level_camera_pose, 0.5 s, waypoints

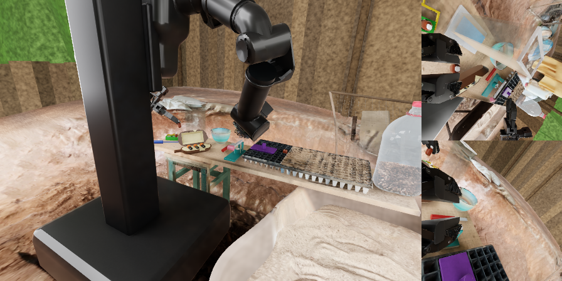R 148 299 1045, 2 32 95, 68 69 -25, 28. L -190 317 1260, 81 50 -32, -9 -43 -90, 18. Camera 447, 0 32 95, 100 0 0
R537575511502532595568569475028 L452579565581550468491457410018

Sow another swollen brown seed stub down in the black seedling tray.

R500567524497484599538591516028 L471570551593509464484422440000
